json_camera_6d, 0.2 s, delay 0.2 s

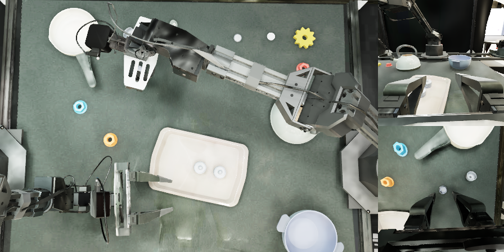R -120 -140 824, -29 5 95, 20 -97 12, 43. L -46 146 748, 100 -1 -5, 1 99 -11, 51. Camera 856, 3 -11 -99
{"right": {"position": [-0.120, -0.140, 0.824], "rotation": [-0.934, -0.230, -0.273, 0.205, -0.972, 0.119], "gripper": 0.043}, "left": {"position": [-0.046, 0.146, 0.748], "rotation": [-0.054, -0.112, -0.992, 0.008, 0.994, -0.112], "gripper": 0.051}}

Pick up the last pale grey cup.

{"right": {"position": [-0.122, -0.138, 0.830], "rotation": [-0.932, -0.232, -0.277, 0.205, -0.971, 0.123], "gripper": 0.044}, "left": {"position": [-0.046, 0.146, 0.748], "rotation": [-0.055, -0.112, -0.992, 0.008, 0.994, -0.112], "gripper": 0.051}}
